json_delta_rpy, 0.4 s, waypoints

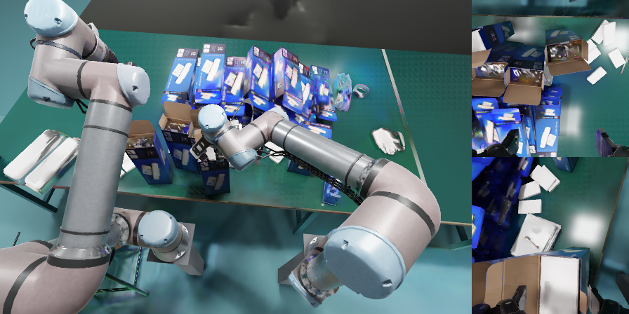R 326 147 418, 31 3 -95, -92 -25 -31, 72. L 370 435 688, 46 4 -89, -1 100 3, 87. Camera -194 46 1226, 51 3 -86, 9 -100 2

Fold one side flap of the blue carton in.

{"right": {"position": {"x": 0.6, "y": -0.8, "z": -3.3}, "rotation": {"roll": -0.2, "pitch": 0.3, "yaw": -0.2}}, "left": {"position": {"x": 0.0, "y": -0.4, "z": 0.3}}}
